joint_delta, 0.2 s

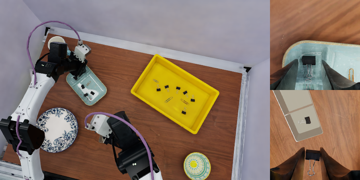R joints 41 113 118 -71 -14 -31, 310 -1 206, 13 45 -89, 97 -25 1, 19. L joints 1 143 128 -45 18 27, 577 283 43, 48 -30 -83, -51 -86 2, 30. Camera 347 -47 882, 20 5 -98, 21 -98 0

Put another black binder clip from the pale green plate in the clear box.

R531486349637546521481 L500494491504499498499
